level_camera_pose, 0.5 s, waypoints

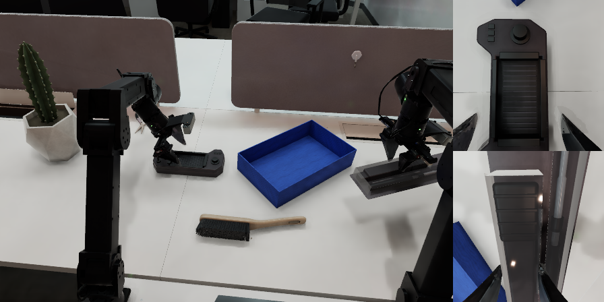R 421 541 583, 7 100 0, 24 -1 -97, 39. L -142 633 733, 50 86 -8, -12 -2 -99, 87. Camera 698, 0 65 76, 100 0 0
R605635396507600500524499403039 L464658433550586492488498401087

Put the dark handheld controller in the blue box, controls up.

R605635396507600500524499403000 L470668433550586493489498401088
